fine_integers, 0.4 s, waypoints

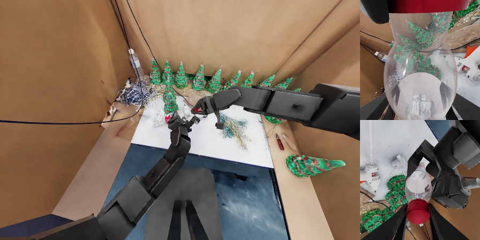R 480 -44 214, 11 71 -69, -52 64 57, 32. L 500 28 143, 98 3 -20, -13 -68 -72, 59. Base. Camera 217 27 589, 50 0 -87, 0 -100 0
47961,-4408,21373,-6560,25533,10257,3166,49972,2753,14340,-19349,8088,-15518,5911,0,0,0

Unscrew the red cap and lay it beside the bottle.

48010,-5529,22471,-6455,25522,10230,2654,49972,2754,14340,-19349,8088,-15518,5310,-1,-1,-2
